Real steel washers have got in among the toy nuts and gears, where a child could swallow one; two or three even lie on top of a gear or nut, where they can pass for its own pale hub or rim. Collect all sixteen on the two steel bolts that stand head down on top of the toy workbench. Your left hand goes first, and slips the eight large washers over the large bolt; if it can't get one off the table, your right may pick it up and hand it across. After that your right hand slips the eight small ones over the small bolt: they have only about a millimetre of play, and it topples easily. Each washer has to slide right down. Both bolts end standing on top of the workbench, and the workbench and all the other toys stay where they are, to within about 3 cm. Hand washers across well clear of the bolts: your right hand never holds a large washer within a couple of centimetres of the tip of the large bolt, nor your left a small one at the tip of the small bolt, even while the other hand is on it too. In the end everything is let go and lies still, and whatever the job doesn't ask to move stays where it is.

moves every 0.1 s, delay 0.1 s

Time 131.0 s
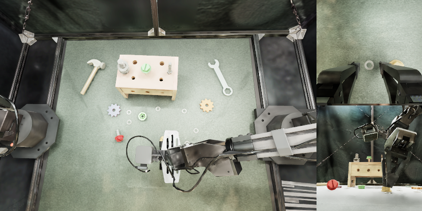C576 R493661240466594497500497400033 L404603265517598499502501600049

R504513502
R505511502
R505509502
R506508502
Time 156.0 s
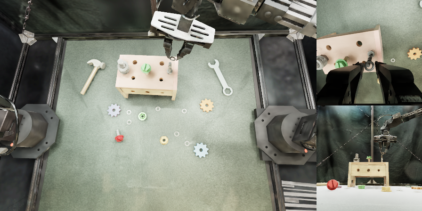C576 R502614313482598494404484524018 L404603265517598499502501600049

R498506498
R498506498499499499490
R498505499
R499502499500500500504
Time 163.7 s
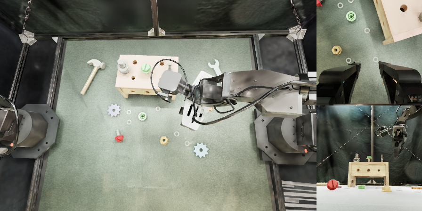C576 R512633277471596507470498405031 L404603265517598499502501600049

R511546462498465504500
R510539468498479502500
R509534475498492500500
R508525482
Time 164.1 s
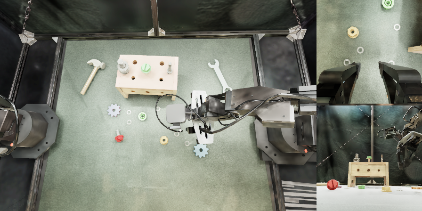C576 R515646266466594495508497400031 L404603265517598499502501600049

R506520487
R506515492
R505510496
R505509497
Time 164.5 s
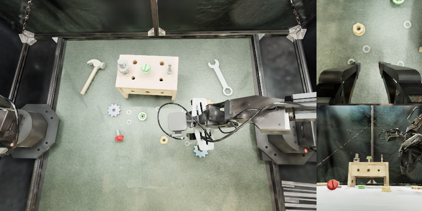C576 R516650262465594494509497400031 L404603265517598499502501600049

R505508498
R505508498
R504507497
R503505497
R502503498
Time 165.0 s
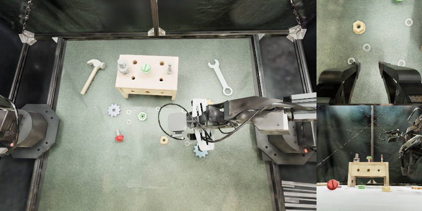C576 R517651262466594494509497400031 L404603265517598499502501600049

R501502499
hold
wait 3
R501503494
R501506487
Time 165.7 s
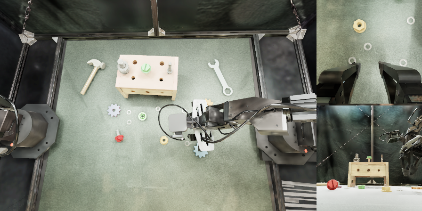C576 R517652261467594493508496400031 L404603265517598499502501600049

R501512478
R501515472
R501517476
R501518483
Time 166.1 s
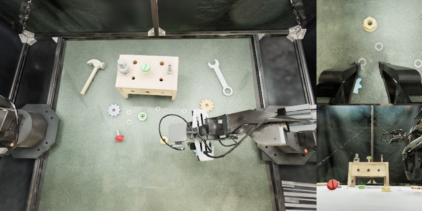C576 R517657252467594493508495400031 L404603265517598499502501600049

R500516493
R500513498
R500510500
R500509501
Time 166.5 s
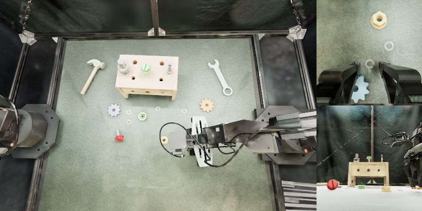C576 R517661250467594493508496400031 L404603265517598499502501600049

R500508501
R500506501
R500504501
R500503501
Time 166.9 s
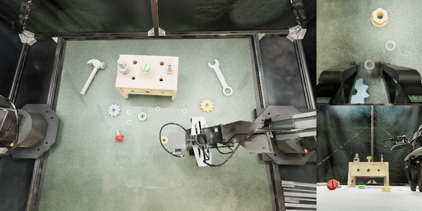C576 R517664250467594493508496400031 L404603265517598499502501600049

R501503501
R501502501
R502502501
R502503501
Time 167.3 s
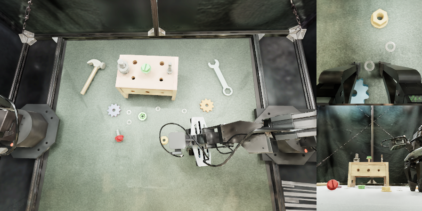C576 R517664250466594493508496400031 L404603265517598499502501600049

R502503501
R502502501
R502502501
R503502501
R502502501
R502502501501500499480
R502502501501500499480
R502502503501500499488
R502503504500500499493
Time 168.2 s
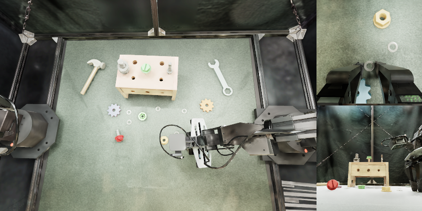C576 R517664249466594493509496400018 L404603265518598499502501600049

R502502504500500499493
R502502504501500499493
R502502504
R502503504
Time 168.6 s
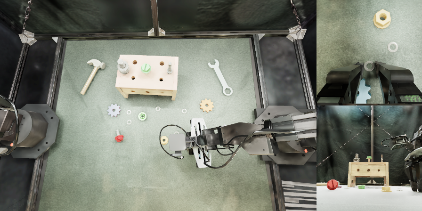C576 R517664249466594493509496400018 L404603265518598499502501600049

R502503504
R503503504
R502502504
R502502504
R502502504
R503503504
R502503504
R502502504
R502502504
R502497504
R502492504
R501480508500502499490
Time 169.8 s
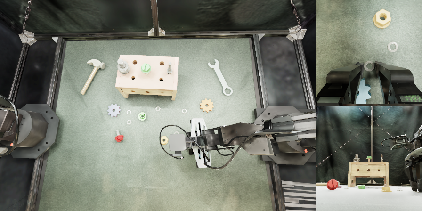C576 R518664249468594494509496400018 L404603265518598499502501600049

R497467511499503500490
R492453526495517500504
R489446539492531499500
R488447547490541497490
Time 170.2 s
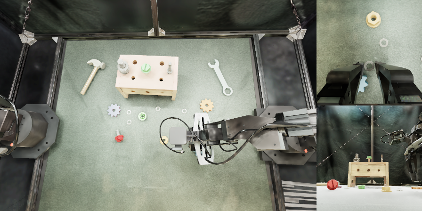C576 R518655254470595494497493400018 L404603265518598499502501600049

R488452547490543497490
R489456545490544497504
R490458543489544497500
R490458542489544496490
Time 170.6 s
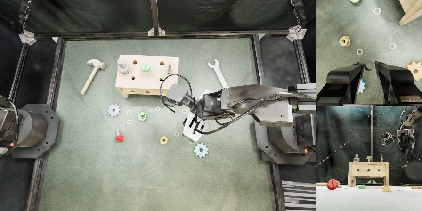C576 R514639271475597497439482422018 L404603265518598499502501600049

R490459542489544496490
R491461542489544496504
R492462543490544495500
R491459547490544495490
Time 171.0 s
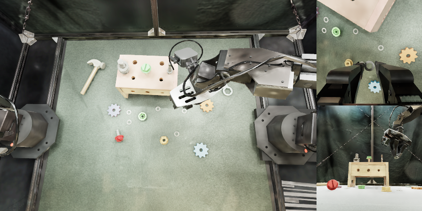C576 R511627284480598496407480470018 L404603265518598499502501600049

R490456550490544496490
R488452555491536497504
R485450559493529498500
R484466551497517499490
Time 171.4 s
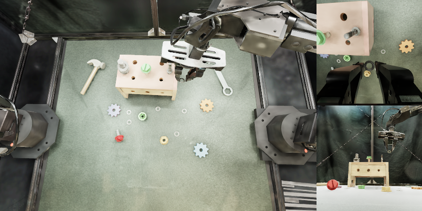C576 R507615300484598493402485514018 L404603265518598499502501600049

R485485542499507500490
R489499526501502501504
R494506514
R498505508502500502490
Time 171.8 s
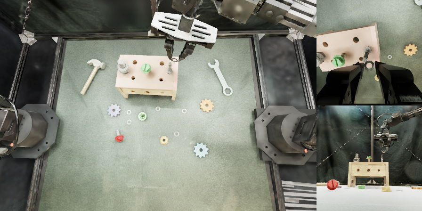C576 R503613311485599492404488524018 L404603265518598499502501600049

R500504506
R502501505501500501504
R503498505
R503496505501500501490
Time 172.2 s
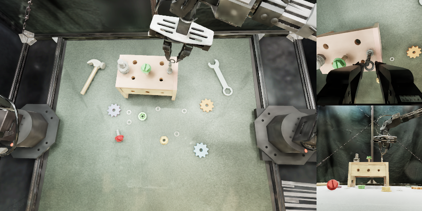C576 R502616312484598492404487524018 L404603265518598499502501600049

R503495505
R503496505501500501504
R503495504
R502495504501501501490
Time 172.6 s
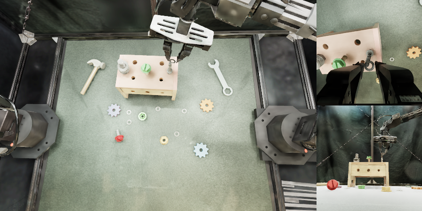C576 R502616312484598492404487524018 L404603265518598499502501600049

R502495503
R501495501501500501504
R501496501
R500496500501500500490
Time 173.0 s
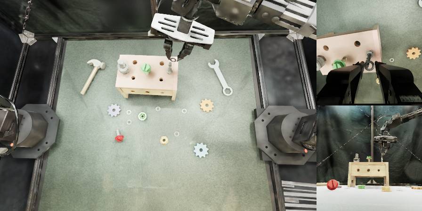C576 R502615313484598493404486524018 L404603265518598499502501600049

R500498500
R500498500500500500504
R499498499
R499499499500500501490
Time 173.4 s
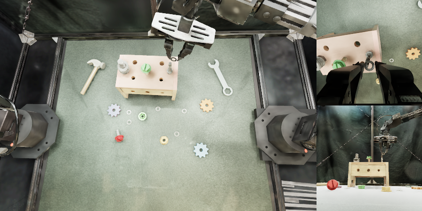C576 R503615313484598493404486524018 L404603265518598499502501600049

hold
R500500500500500500504
R500500500
R500500500500500500490
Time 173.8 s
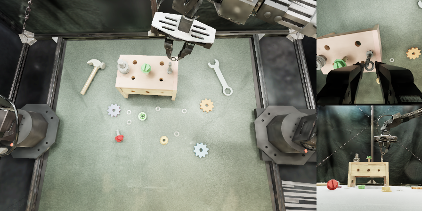C576 R502615313484598493404486524018 L404603265518598499502501600049

R498502499
R496503499500499500504
R495504499
R495505500500499500490
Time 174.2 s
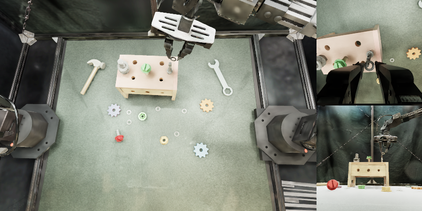C576 R502614313483598493404485524018 L404603265518598499502501600049

R496505499
R496505499500499500504
R497505499
R497505498500499499490
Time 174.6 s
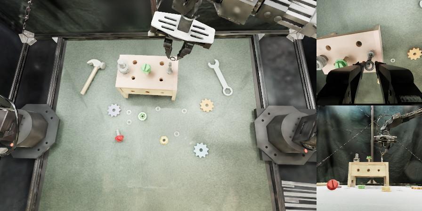C576 R502614314482598494404484524018 L404603265518598499502501600049

R497505498
R498506498499499499504
R498504499
R499502499500500500490
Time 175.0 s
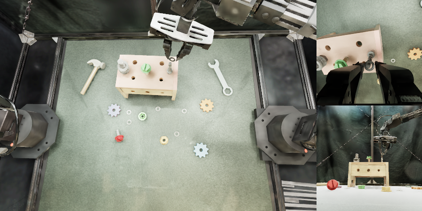C576 R501615313483598493404485524018 L404603265518598499502501600049

hold
R499500499500500500504
hold
R501500500500500500490
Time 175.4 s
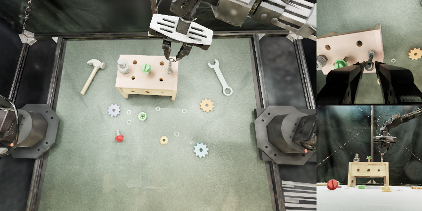C576 R501616313483598493404485524018 L404603265518598499502501600049

hold
R500501500500500500504
R499502499
R498502498500499500490
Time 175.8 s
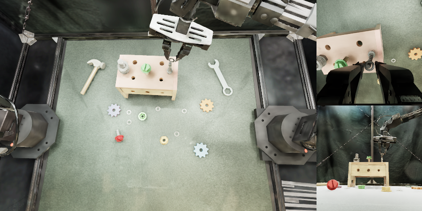C576 R501616313483598493404485524018 L404603265518598499502501600049

R498503498
R499503497500499499504
R498502498
R499502498500499499490
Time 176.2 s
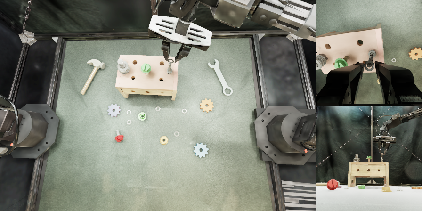C576 R500616312483598493404485523018 L404603265518598499502501600049

R499503498
R499502498500500500504
R498502498499500500500
R498502498500499499490
